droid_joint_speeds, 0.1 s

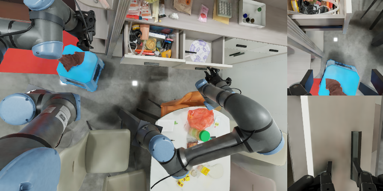R joints -119 -141 -108 12 122 50, 597 -627 -55, 66 24 -71, -67 -24 -70, 35. L joints -71 -79 -139 -51 65 88, 389 185 110, 14 -39 -91, -94 -34 0, 88. Camera 158 65 848, 8 -29 -95, 33 -89 30

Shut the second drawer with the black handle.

[0.06, -0.04, 0.08, -0.01, -0.04, 0.06, 0.60, 0.00, 0.00, 0.00, 0.00, 0.00, 0.00, 0.00]
